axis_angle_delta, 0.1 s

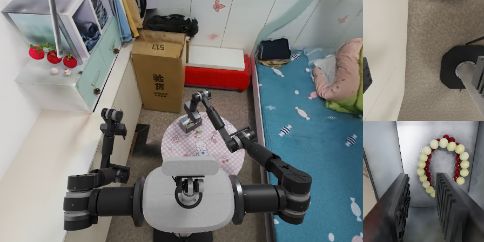R 623 -56 75, 12 7 -99, -86 -48 -13, 20. L 472 434 91, -3 1 -100, -2 -100 -1, 80. Camera -138 34 1293, 52 -2 -85, -2 -100 1

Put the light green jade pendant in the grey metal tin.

right position: 0.0 -0.3 3.0; rotation: 0.10 0.06 -0.99 8.7; gripper: 2.3
left position: 0.2 0.0 0.2; rotation: -0.53 -0.18 -0.83 0.1
